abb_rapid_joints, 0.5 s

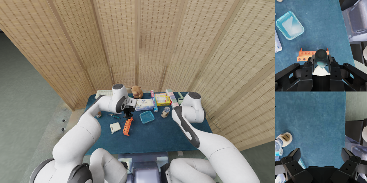R joints 0 -40 0 -154 -1 113 45, 331 -253 311, -1 -1 -100, -100 -1 1, 85. L joints -34 -34 22 -146 1 111 40, 352 151 326, -9 -18 -98, -98 20 6, 25. Camera -76 79 1158, 64 1 -77, 3 -100 1
T_ROB_R: MoveAbsJ [0.4,-39.7,-0.2,-153.9,-1.1,113.4,44.8], vmax, fine, tool0;
T_ROB_R: g_MoveTo 84.9;
T_ROB_L: MoveAbsJ [-34.2,-33.7,22.3,-145.7,0.8,111.4,40.2], vmax, fine, tool0;
T_ROB_L: g_MoveTo 25.0;

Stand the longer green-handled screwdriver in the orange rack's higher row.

T_ROB_L: MoveAbsJ [-43.0,-20.7,48.1,-132.7,-19.8,102.6,73.4], vmax, fine, tool0;
T_ROB_L: g_MoveTo 0.1;
